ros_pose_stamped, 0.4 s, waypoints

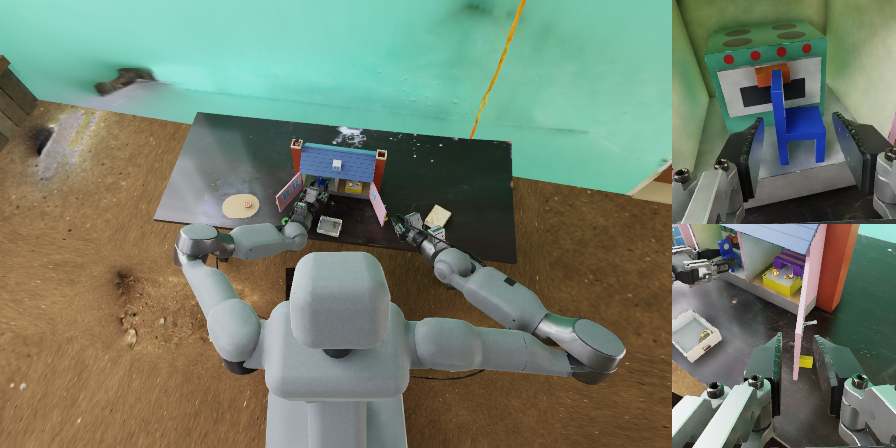R 455 -201 191, 78 38 -50, 44 -90 0, 23. L 686 56 57, 91 -31 -26, -32 -95 0, 45. Camera -142 7 1274, 47 -1 -88, 0 -100 1
right_pose: {position: {x: 0.4554, y: -0.2007, z: 0.1909}, orientation: {x: -0.845, y: -0.194, z: -0.485, w: 0.113}}
right_gripper: {position: 0.0234}
left_pose: {position: {x: 0.6863, y: 0.0558, z: 0.0568}, orientation: {x: 0.783, y: -0.130, z: 0.600, w: 0.098}}
left_gripper: {position: 0.0446}

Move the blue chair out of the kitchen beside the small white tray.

right_pose: {position: {x: 0.4545, y: -0.1999, z: 0.1904}, orientation: {x: -0.845, y: -0.193, z: -0.486, w: 0.113}}
right_gripper: {position: 0.0236}
left_pose: {position: {x: 0.6902, y: 0.0538, z: 0.0568}, orientation: {x: 0.783, y: -0.132, z: 0.599, w: 0.102}}
left_gripper: {position: 0.0308}
